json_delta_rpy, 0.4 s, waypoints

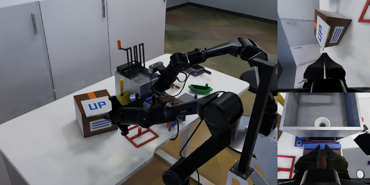R 384 -17 97, 52 -3 -85, -3 -100 2, 12. L 326 313 156, 90 10 -41, -41 -3 -91, 0. Camera -366 801 762, 63 -58 -52, -68 -73 0

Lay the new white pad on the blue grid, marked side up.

{"right": {"position": {"x": -1.5, "y": -25.9, "z": 25.4}, "rotation": {"roll": 1.2, "pitch": -0.8, "yaw": 0.6}, "grip": 0.01}, "left": {"position": {"x": 31.5, "y": 6.3, "z": -4.2}, "rotation": {"roll": 4.2, "pitch": -10.4, "yaw": -6.5}, "grip": 0.51}}
